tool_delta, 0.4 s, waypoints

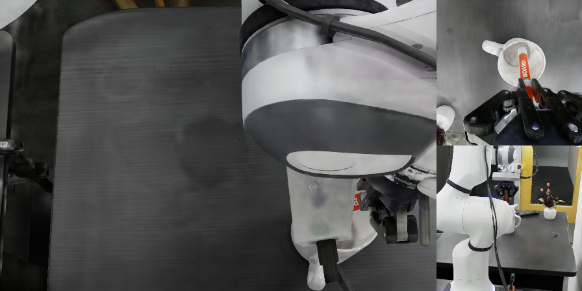R 158 592 166, 1 100 0, -7 0 100, 17. Camera 760, 1 94 35, 100 -1 0

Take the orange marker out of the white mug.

R524505456498522527483
